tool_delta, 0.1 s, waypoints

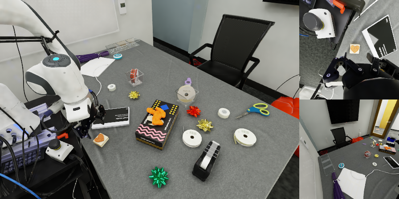R -264 526 380, 0 100 0, 48 0 88, 80. Camera 611, -4 68 73, 100 5 0

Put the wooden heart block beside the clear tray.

R500500515500500500499
